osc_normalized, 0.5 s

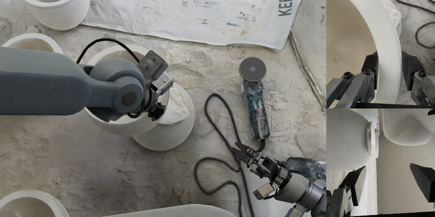R 296 -255 216, 71 71 0, 0 0 100, 61. L 392 -47 356, 17 -23 -96, -77 -64 1, 27. Camera 94 -23 1201, 33 -5 -94, -14 -99 0

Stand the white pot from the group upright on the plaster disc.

[0.000, 0.000, 0.000, 0.000, 0.000, 0.000, -0.20, 0.009, -0.282, -0.033, 0.008, -0.006, -0.097, 1.00]
